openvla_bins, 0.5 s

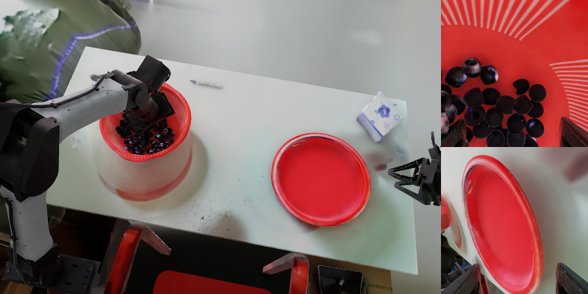R 434 77 820, -69 -6 72, 55 60 58, 56. L -181 -78 936, 5 17 98, 87 -50 4, 69. Camera 857, 2 -43 -90

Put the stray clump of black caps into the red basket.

128 128 128 128 128 128 149 128 119 99 128 128 128 183
